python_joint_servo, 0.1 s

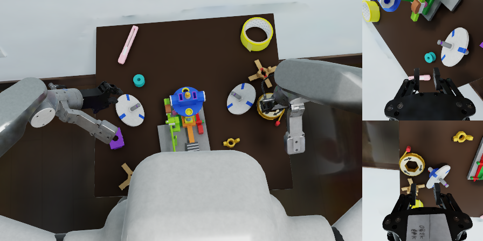R joints 96 51 -128 -107 -37 -31 47, 360 -226 193, 9 -1 -100, -15 99 -2, 29. L joints -49 63 85 -93 24 -21 -20, 413 186 170, 32 -59 -74, -54 53 -66, 23. Camera 10 23 1291, 28 -1 -96, -3 -100 0
right.servo_j([1.671, 0.893, -2.227, -1.861, -0.647, -0.544, 0.825])
right.gripper.move(0.029)
left.servo_j([-0.860, 1.106, 1.480, -1.624, 0.417, -0.361, -0.353])
left.gripper.move(0.023)

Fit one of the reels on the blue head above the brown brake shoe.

right.gripper.move(0.030)
left.servo_j([-0.815, 1.089, 1.513, -1.532, 0.634, -0.404, -0.157])
left.gripper.move(0.022)
